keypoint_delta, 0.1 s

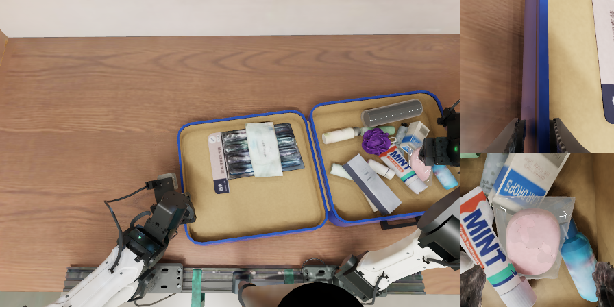R 521 808 285, 4 97 23, 100 -3 -3, 76. L -142 870 189, 16 75 64, 94 -31 12, 15. Camera 914, -2 94 34, 100 2 0

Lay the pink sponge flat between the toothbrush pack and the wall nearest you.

R502513510493497489482500521 L500500500493502499507498501
